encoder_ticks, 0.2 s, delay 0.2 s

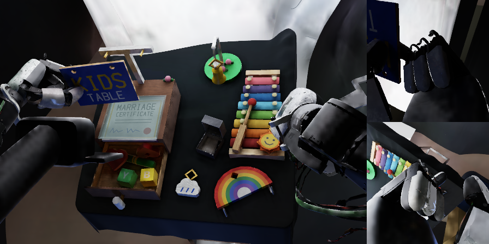R joints -7 -27 28 -29 -43 -64, 320 -266 127, -16 -39 -91, -82 -46 34, 33, tips 12 96 75, 12 39 80, 17 73 10, 36 72 1, 51 71 -11. L joints 50 -34 47 127 42 -142, 458 232 166, 41 -91 -6, 90 42 -10, 5, tips 38 -86 69, 37 -53 72, 22 -73 14, 35 -72 0, 48 -70 -14. Camera -5 -194 724, 53 26 -80, 14 -97 -22
1964,1738,2363,1722,1554,1317,33,12,96,75,12,39,80,17,73,10,36,72,1,51,71,-11,2617,1664,2578,3494,2526,437,5,38,-86,69,37,-53,72,22,-73,14,35,-72,0,48,-70,-14

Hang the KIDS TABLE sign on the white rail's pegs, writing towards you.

1964,1738,2363,1722,1554,1317,37,12,96,75,12,39,80,17,73,10,36,72,1,51,71,-11,2561,1522,2693,3551,2522,444,0,38,-86,69,37,-53,72,22,-73,14,35,-72,0,48,-70,-14
